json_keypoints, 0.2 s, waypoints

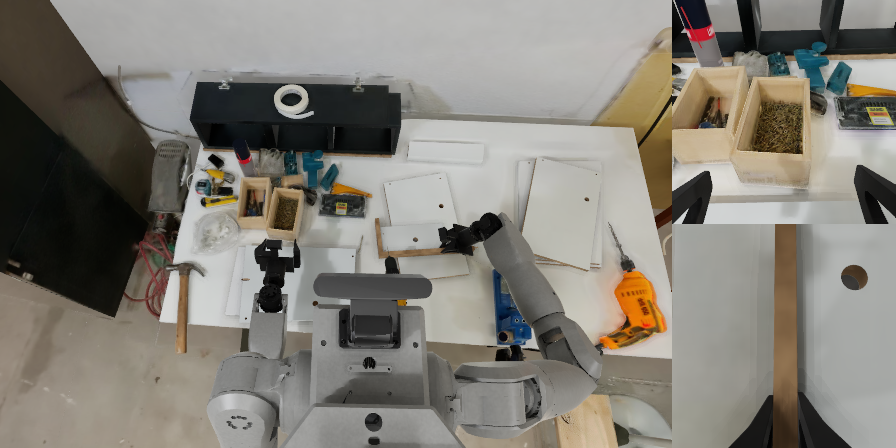R 482 -296 48, -9 55 -83, 100 8 -5, 14. L 450 241 172, 93 -1 -36, -2 -100 -2, 89. Camera -25 47 1440, 39 2 -92, 2 -100 -1
{"right": {"points": [492.9, -361.4, 148.1, 465.4, -297.1, 49.1, 499.5, -294.3, 47.3]}, "left": {"points": [338.1, 242.9, 215.5, 448.8, 186.6, 171.2, 451.2, 295.9, 173.1]}}

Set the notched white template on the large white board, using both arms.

{"right": {"points": [500.7, -362.5, 168.7, 482.1, -296.5, 69.7, 502.0, -295.1, 69.0]}, "left": {"points": [343.7, 245.6, 222.4, 453.9, 210.3, 176.2, 455.4, 277.5, 177.3]}}
